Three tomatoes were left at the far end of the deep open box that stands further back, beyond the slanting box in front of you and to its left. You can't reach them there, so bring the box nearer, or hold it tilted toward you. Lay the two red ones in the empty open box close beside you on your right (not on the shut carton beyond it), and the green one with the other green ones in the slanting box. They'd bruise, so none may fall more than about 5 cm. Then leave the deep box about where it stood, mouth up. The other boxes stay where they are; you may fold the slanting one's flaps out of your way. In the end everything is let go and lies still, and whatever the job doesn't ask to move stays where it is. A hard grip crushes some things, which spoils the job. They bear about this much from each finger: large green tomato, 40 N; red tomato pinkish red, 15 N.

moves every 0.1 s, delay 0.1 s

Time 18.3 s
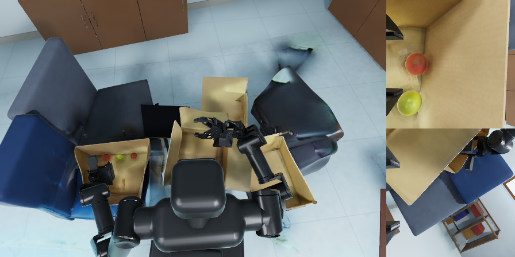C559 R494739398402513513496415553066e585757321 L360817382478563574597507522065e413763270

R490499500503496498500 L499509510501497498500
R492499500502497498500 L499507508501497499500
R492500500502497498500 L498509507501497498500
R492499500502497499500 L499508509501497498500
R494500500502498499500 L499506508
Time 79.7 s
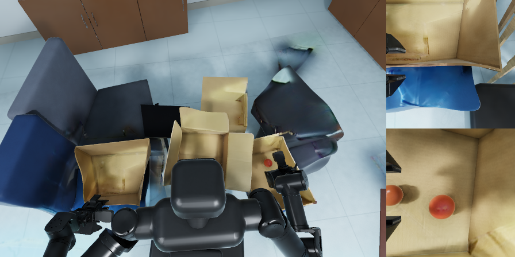C559 R607813366492591540595495529060e602750267 L384800319519588544497546411028e390701229

R493470508507492500539 L500505503500499500472
R492471508508491500520 L499502502500499500472
R491472508507490500509 L500501501500500500482
R491472508507490500500
R491471509507490500500
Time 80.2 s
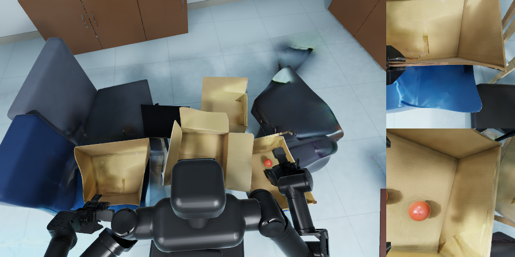C559 R602799370484586549590492543104e605746264 L384803320519588544497546411005e389702230

R491472508507491500500
R491472509508491500500
R491472508508490500500
R491472508507490500500 L501498502
R491472508507491500500 L501496503
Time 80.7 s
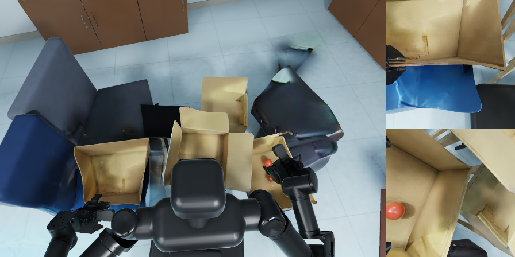C559 R597785374474578556582487556104e607743261 L384803320519588544497546411005e389702231

R495482506505494500500 L501496503
R496485505504495500500 L502493505
R495484505504494500500 L503491507
R495483505504494500500 L504490507
R497489503503497500500 L503493504
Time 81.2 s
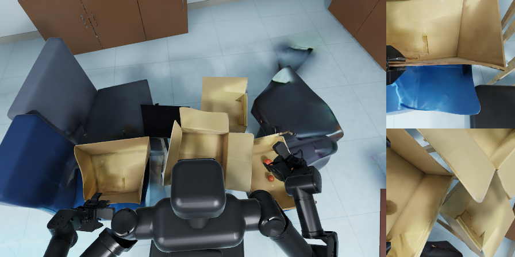C559 R593775376467573559575482564104e609741261 L385801322519588544497545411005e389702231

R496488504503496500500 L503491506
R493484505504494500500 L504488508
R495485505504495500500 L504488508
R497489505503497500500 L503492506
R499495503 L501496503
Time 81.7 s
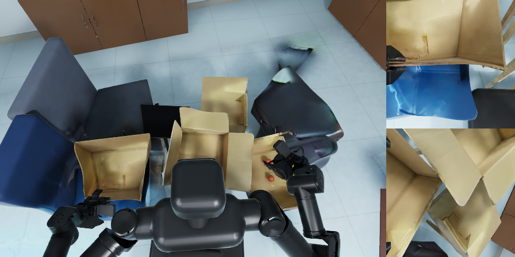C559 R591769378462570561570479568104e609741262 L386797325519588544497545411005e389702230

R500497502 L501497502e502503498
L501498501e502503498
L501498502
L501498501
L501498501
